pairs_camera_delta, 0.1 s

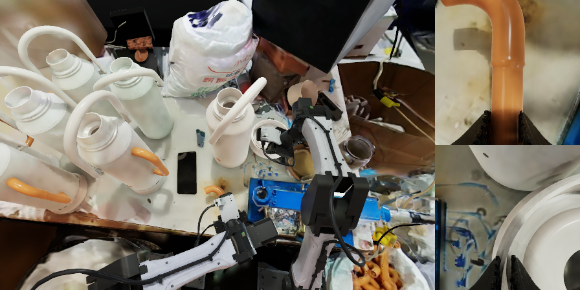R 193 23 756, -40 39 83, 13 -87 47, 10. L 36 237 682, -10 -6 99, 95 -32 8, 21. Camera 781, -6 -44 -90

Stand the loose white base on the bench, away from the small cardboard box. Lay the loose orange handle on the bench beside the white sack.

R: position x=+11 y=-24 z=-46 rotation rx=+0.4 ry=+2.3 rz=+8.1 grip=-10 | L: position x=-8 y=-23 z=-44 rotation rx=+1.2 ry=+2.7 rz=+13.5 grip=-11
